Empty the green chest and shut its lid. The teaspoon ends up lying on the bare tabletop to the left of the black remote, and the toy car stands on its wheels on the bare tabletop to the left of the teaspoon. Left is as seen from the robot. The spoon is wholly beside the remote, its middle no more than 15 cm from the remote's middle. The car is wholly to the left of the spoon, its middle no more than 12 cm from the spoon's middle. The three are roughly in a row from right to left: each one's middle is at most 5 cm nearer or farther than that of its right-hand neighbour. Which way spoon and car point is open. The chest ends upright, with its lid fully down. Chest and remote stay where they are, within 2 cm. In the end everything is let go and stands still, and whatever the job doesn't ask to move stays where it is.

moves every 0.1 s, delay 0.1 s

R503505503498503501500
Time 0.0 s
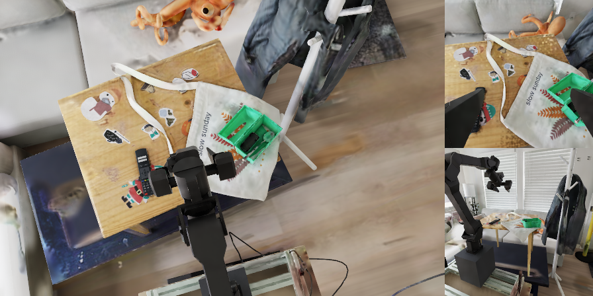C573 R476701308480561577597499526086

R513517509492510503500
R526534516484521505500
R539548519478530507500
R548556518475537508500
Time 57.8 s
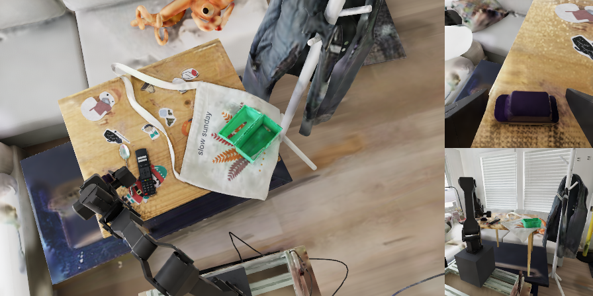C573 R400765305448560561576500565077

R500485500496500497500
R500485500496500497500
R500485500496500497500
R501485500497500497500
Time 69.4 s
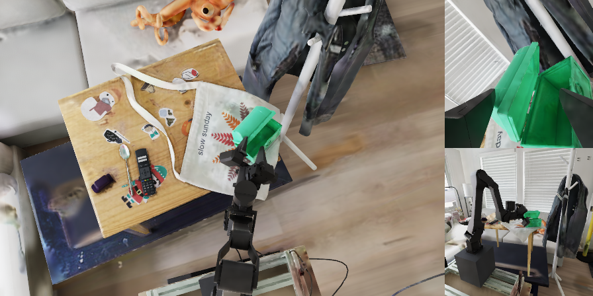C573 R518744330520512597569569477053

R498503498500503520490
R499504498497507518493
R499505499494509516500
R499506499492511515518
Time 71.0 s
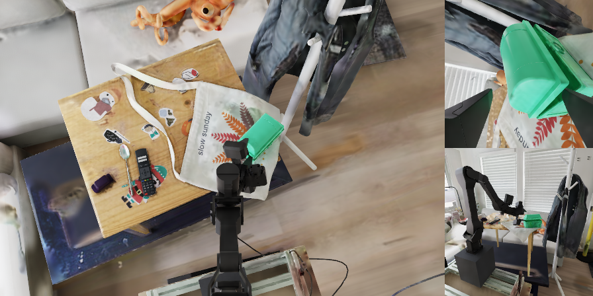C573 R514748327535541584521584451071

R496501496
R496501496
R497501496
R498500498
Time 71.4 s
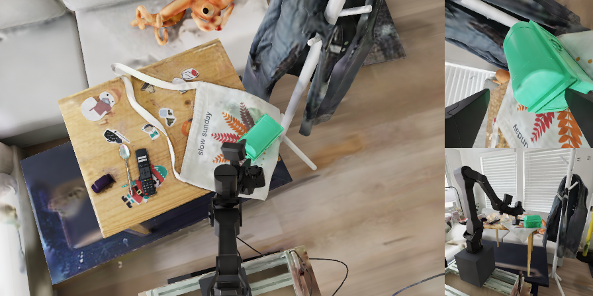C573 R513748325536541584521584450075

hold
hold
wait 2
R497496497500499501506
R494491495500499501506
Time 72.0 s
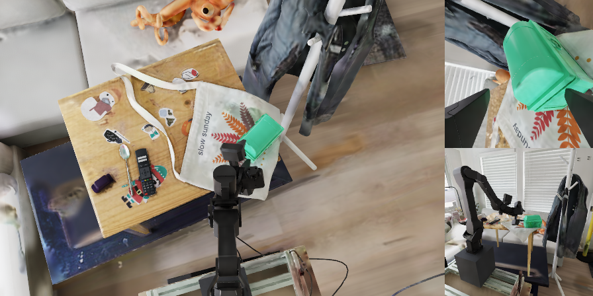C573 R513747325535541584521584450077

R493489494500498500500
R495493497
R496492497500499499504
R495490496500499499505
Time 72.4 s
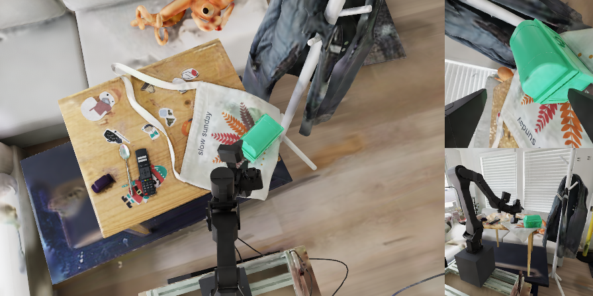C573 R510744323534541585522584451082

R494487496500498499500
R494487495499497499500
R496489496
R496489496500498499500
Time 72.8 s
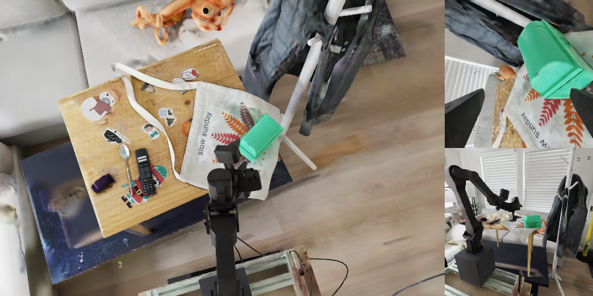C573 R508739321532541585524584451086

R496487496500497498500
R497485496499497497500
R496486496499497497500
R496486496499497498500
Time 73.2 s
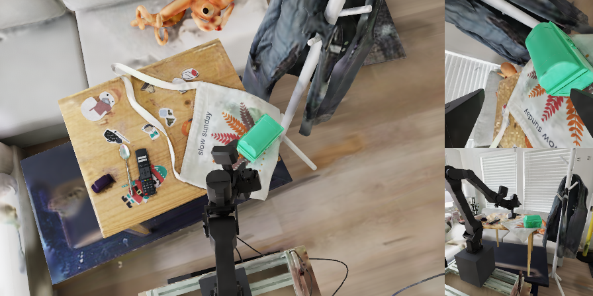C573 R507733320530541586529582451086

R498488496499497498500
R497488497499497498500
R497488496499497498500
R496487496500497498500
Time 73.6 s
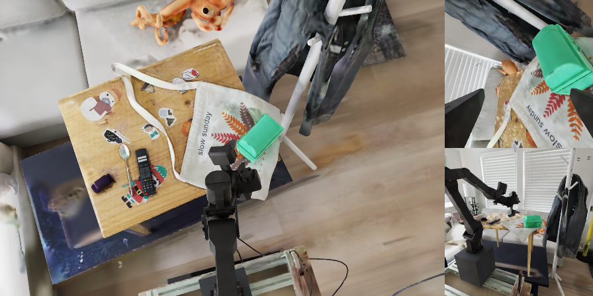C573 R506728318527541587532581451086

R498492498
R500497500
hold
hold
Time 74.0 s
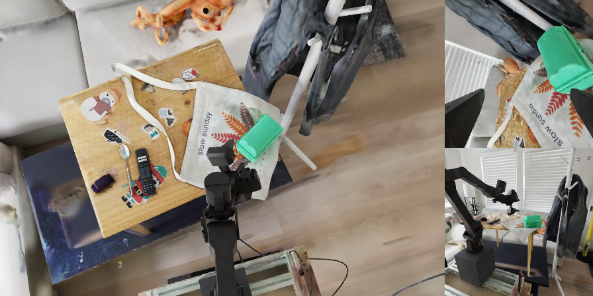C573 R505726318526540588534581452086

hold
hold
hold
hold
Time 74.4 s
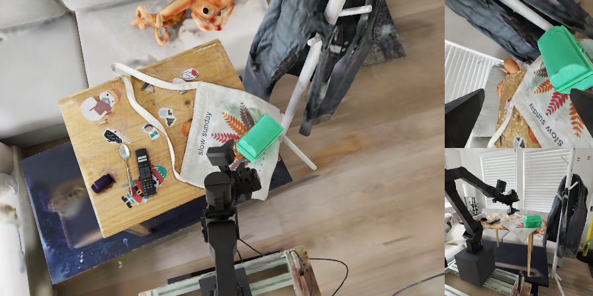C573 R505726318526541588534581452086

hold
hold
hold
hold
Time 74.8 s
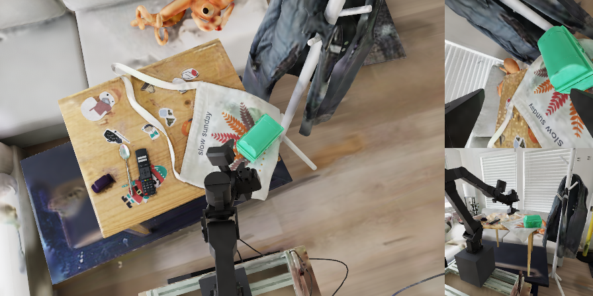C573 R505726318526541588534581452086

hold
hold
hold
hold
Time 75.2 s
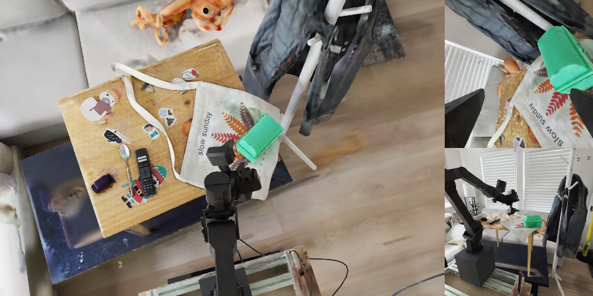C573 R505726318526541588534581452086

done
